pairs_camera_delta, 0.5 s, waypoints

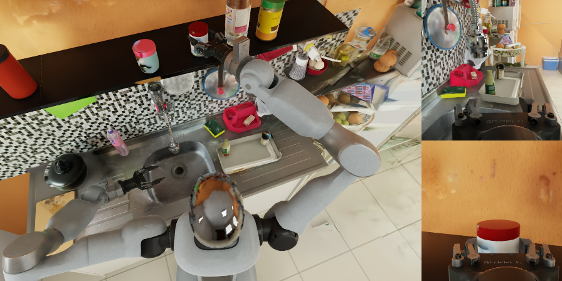R -47 -372 837, -61 -65 46, 79 -52 32, 64. L -237 149 1137, 84 -32 43, 51 72 -47, 66. Camera 1243, -2 -54 -84

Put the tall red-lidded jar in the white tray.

R: position x=+3 y=-7 z=-7 rotation rx=+0.3 ry=+0.3 rz=-0.1 grip=-18 | L: position x=+1 y=-1 z=+0 rotation rx=+0.1 ry=+0.2 rz=-0.4 grip=+1
